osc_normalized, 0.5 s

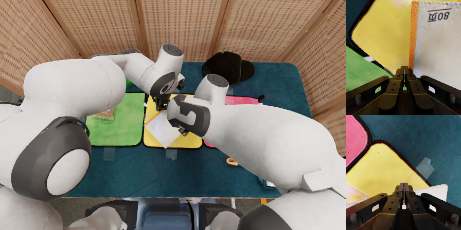R 383 -71 87, -25 23 -94, -65 68 34, 1. L 498 54 85, -22 19 -96, -70 -72 2, 1. Camera 165 -23 882, 35 1 -94, 4 -100 0

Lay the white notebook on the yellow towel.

[0.081, -0.046, -0.190, 0.002, 0.003, 0.001, 1.00, 0.078, -0.044, -0.172, -0.001, 0.008, -0.001, 0.99]
